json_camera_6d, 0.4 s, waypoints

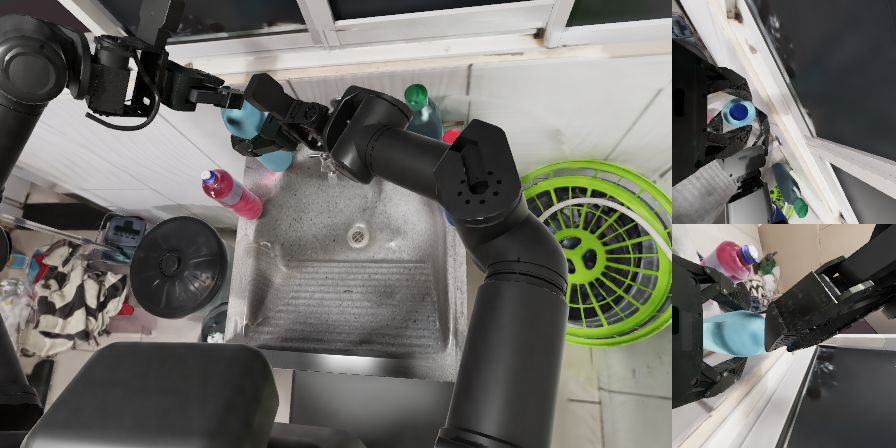R -191 -210 914, -71 -23 66, 42 -90 15, 78. L -187 -242 824, 46 -19 87, 81 49 -32, 50. Camera 948, -22 -26 -94
{"right": {"position": [-0.191, -0.210, 0.914], "rotation": [-0.561, -0.383, -0.734, 0.421, -0.895, 0.146], "gripper": 0.078}, "left": {"position": [-0.187, -0.242, 0.824], "rotation": [0.366, -0.848, -0.383, 0.810, 0.493, -0.318], "gripper": 0.050}}

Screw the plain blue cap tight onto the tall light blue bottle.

{"right": {"position": [-0.191, -0.210, 0.914], "rotation": [-0.560, -0.382, -0.735, 0.420, -0.896, 0.146], "gripper": 0.064}, "left": {"position": [-0.195, -0.231, 0.826], "rotation": [0.203, -0.940, -0.275, 0.913, 0.283, -0.293], "gripper": 0.028}}
